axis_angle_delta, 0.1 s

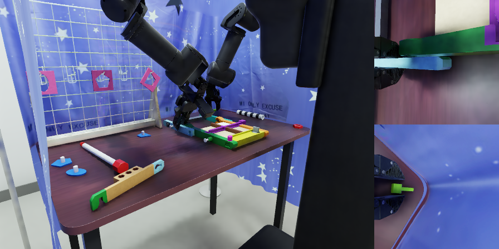R 582 -331 21, 43 -55 -71, -79 -62 0, 29. L 397 77 21, 51 -2 -86, 0 100 -3, 16. Camera -332 594 281, 76 -59 -27, -61 -79 -1

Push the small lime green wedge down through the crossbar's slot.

right position: 0.0 0.0 0.0; gripper: 2.6
left rotation: -0.48 -0.60 -0.64 0.1; gripper: 0.0
